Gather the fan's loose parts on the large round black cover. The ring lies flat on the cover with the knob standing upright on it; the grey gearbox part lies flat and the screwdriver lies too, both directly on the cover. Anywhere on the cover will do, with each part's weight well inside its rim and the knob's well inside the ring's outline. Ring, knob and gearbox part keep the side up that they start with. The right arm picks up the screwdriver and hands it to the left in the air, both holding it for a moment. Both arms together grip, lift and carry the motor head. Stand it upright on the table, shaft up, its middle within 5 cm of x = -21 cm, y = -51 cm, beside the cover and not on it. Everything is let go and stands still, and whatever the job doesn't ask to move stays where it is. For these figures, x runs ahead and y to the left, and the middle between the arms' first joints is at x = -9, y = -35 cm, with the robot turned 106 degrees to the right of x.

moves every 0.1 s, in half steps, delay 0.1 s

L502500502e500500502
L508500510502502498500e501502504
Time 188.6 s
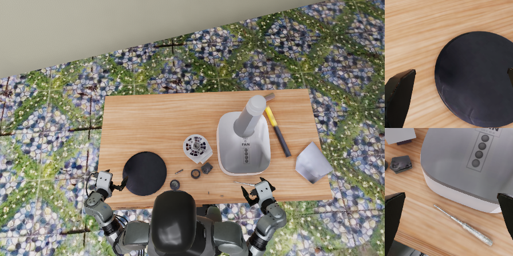C570 R559749280467559574592502539082e547733212 L420751291529560575594496467082e432739225

L518500520505504495500e500502508
L532498533507504493500e501504515
L546496544508508489500e502504519
L559496551509508487500e503506525
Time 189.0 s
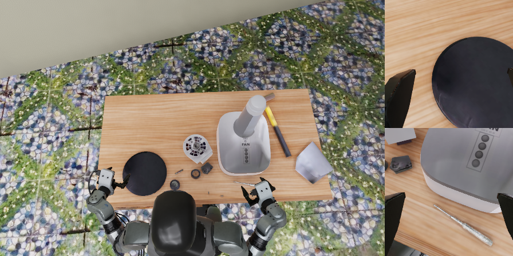C570 R559749280467559574592502539082e547733212 L424751296531557576594495465082e432740227

L570496555511510486500e503506527
L582496556509512486500e504506529
L595494556508514483500e505506534
L603496554506516483500e506504538
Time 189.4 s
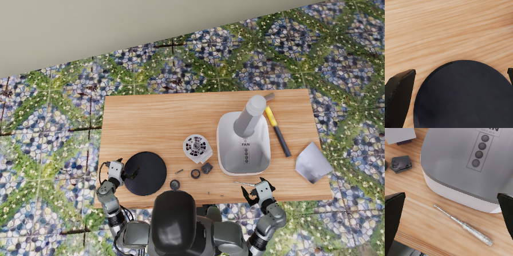C570 R559749280467559574592502539082e547733212 L436751305540550577591490460082e433741232

L613496548502516482500e506504538
L621498539499518484500e508502540
L629498529497520487500e508500542
L631502517494522491500e510500543
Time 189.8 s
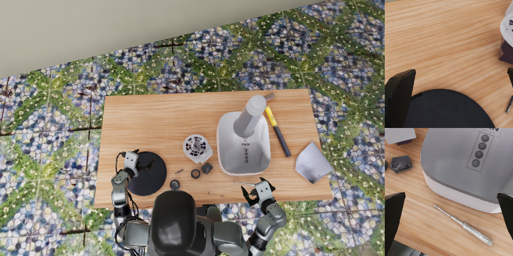C570 R559749280467559574592502539082e547733212 L457750314551545573586483451082e435741240

L632504505491522494500e509498545
L628508494488524498500e509496545
L624510481487526502500e512494543
L617514469486526507500e512492543
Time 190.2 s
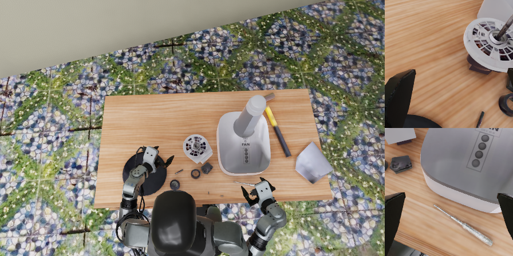C570 R559749280467559574592502539082e547733212 L477751314559549564579480442082e436741247

L608518459487526512500e512492539
L598520451489526516500e512490539
L583524446490526518500e511490535
L571524443492526521500e511488535
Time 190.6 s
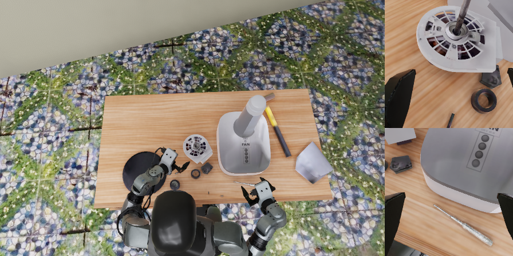C570 R559749280467559574592502539082e547733212 L491754307562558553573483434082e438739253

L556524444493524523500e510488533
L543522448495522525500e510488531
L532522452497522524500e511488527
L523520456498520522500e510490522
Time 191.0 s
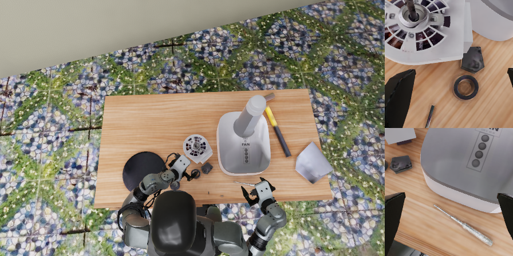C570 R559749280467559574592502539082e547733212 L500759298559569542565492424082e439738258

L518516463500516518500e508490520
L512512472501514516500e507492518
L510506480502510513500e505494513
L506502489501508506500e504494511
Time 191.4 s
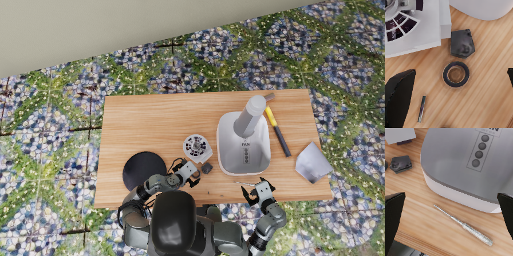C570 R559749280467559574592502539082e547733212 L501762293554575539560498420082e440737260

L507498493e503496507
L504496499
L505492503
L505492505
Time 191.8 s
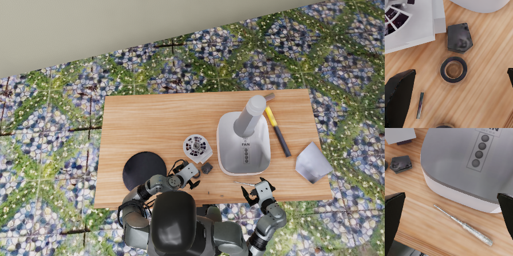C570 R559749280467559574592502539082e547733212 L501763292554575538559498419082e440736260

L505492505
L505492505
L504492503
L504494503
L502496502
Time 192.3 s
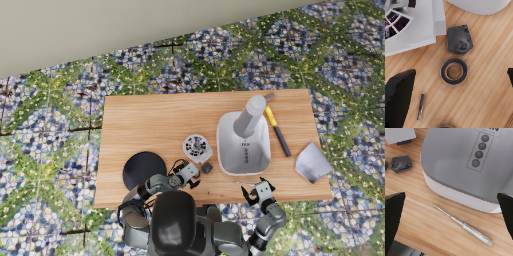C570 R559749280467559574592502539082e547733212 L501762293554575538559498419082e440736261

hold
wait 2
L504526503
L507550507
L507576514502498502491
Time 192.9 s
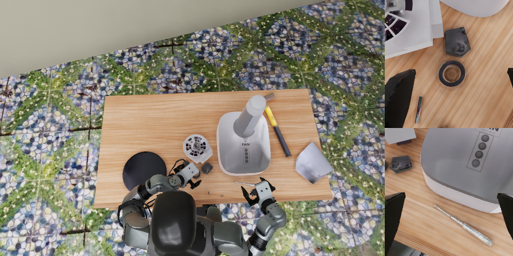C570 R559749280467559574592502539082e547733212 L503765293556574537558497419082e440736260

L507584514503498505491
L508580512504498503495
L506580509
L506584509
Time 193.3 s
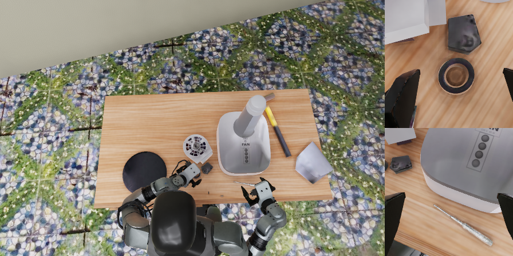C570 R559749280467559574592502539082e547733212 L504778295554575538559498420074e441738258

L503562507
L499550504
L500542500
L498532498
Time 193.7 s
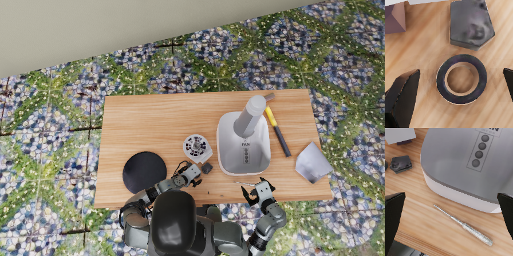C570 R559749280467559574592502539082e547733212 L505788296554575539560498420074e443739257

L498518498
L499506496500502502460
L499504496500500502460
L499504496500502502460
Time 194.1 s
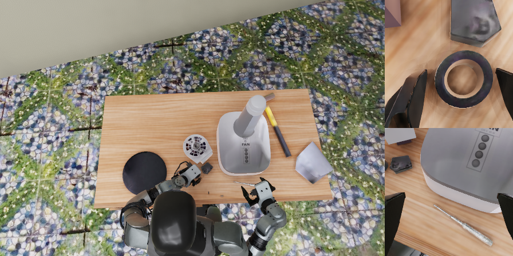C570 R559749280467559574592502539082e547733212 L505789296554575539560498420050e443740257

L498504498500502502460
L499504496500502502460
L498504498500500502460
L498476498
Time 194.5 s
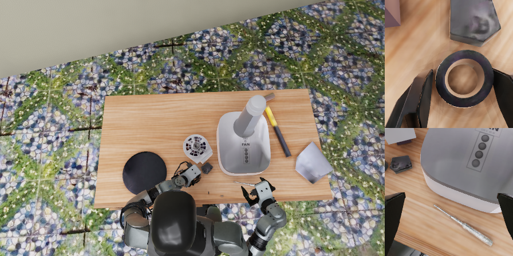C570 R559749280467559574592502539082e547733212 L505789296554575539560499420050e443739257

L498450498
L502434498
L505432503
L504456503
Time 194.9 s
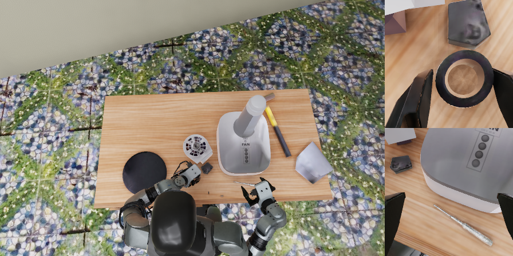C570 R559749280467559574592502539082e547733212 L504781295553576538559499419050e442739258

L504476503
L503488505
L503492505
L503492505
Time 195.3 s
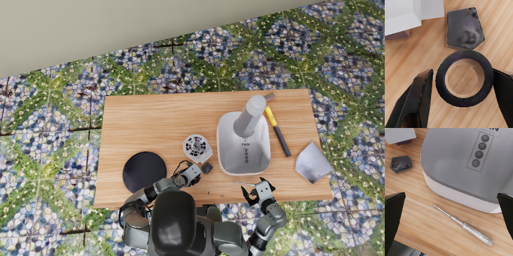C570 R559749280467559574592502539082e547733212 L504779295553576538559499419050e442738258

L503492505
L503492505
L501494504
hold
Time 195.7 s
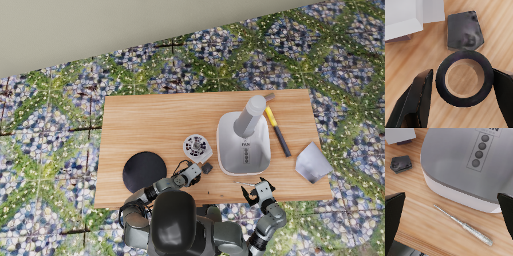C570 R559749280467559574592502539082e547733212 L505778295554575538559498419050e441738259

hold
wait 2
L473500505
L445498511
L412496519500496500490
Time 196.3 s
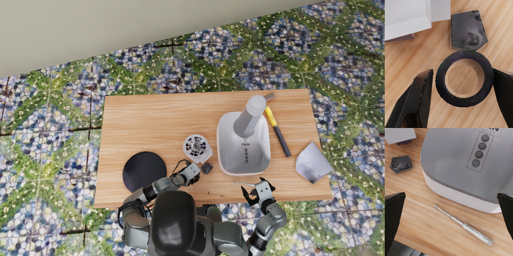C570 R559749280467559574592502539082e547733212 L499779297552576539560500420050e437736258

L403494517
L392492521501496496490
L391490523501496494490
L390490526503496496490
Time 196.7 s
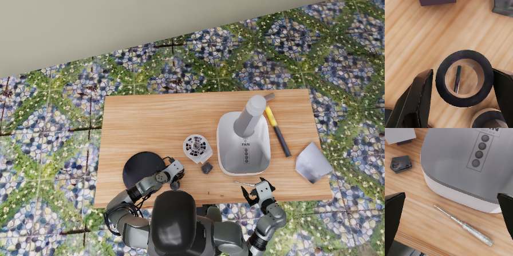C570 R559749280467559574592502539082e547733212 L480778299552576539562498421050e425730254

L386490530503494496490
L381494531502494498490
L377494530502494498490
L388506528504494501490
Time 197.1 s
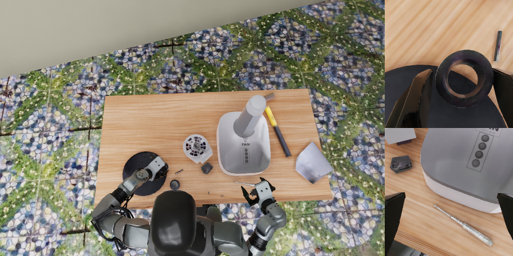C570 R559749280467559574592502539082e547733212 L461777304553575541564497423050e418723250

L397520526504494501490
L433536517
L455546509
L477536501
